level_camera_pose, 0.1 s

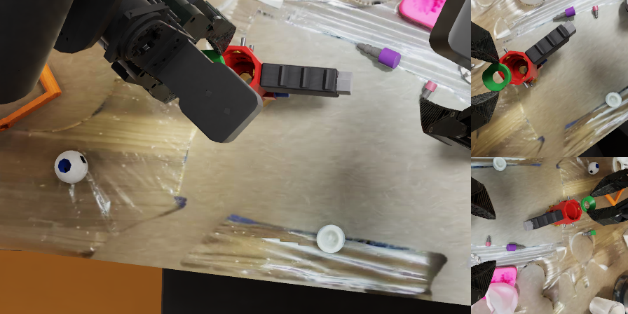R 4 726 137, -52 82 25, 43 0 90, 55. L -231 758 164, 0 100 0, -71 0 -71, 39. Camera 901, -25 96 9, 97 25 0
R501682284448582525543500590055 L442689291500600500429500429039

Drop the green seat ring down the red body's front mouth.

L445692290500600499426499432000
